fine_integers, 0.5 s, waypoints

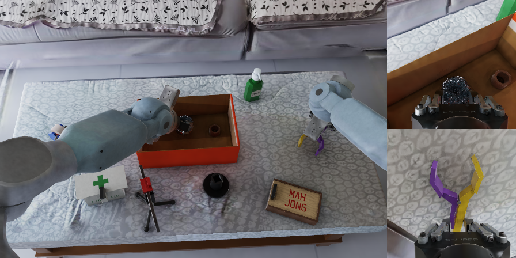R 689 -444 31, 34 -32 -89, 67 74 -1, 25. L 711 -1 28, 46 -26 -85, -50 -87 0, 44. Camera 116 -3 967, 52 -2 -85, -5 -100 0
68886,-44430,3101,9560,25095,-2512,2519,71142,-112,2846,27924,-7495,8029,4409

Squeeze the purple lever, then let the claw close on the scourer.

65238,-36799,10896,14844,23342,1689,0,71026,-93,4039,27929,-7498,8019,0
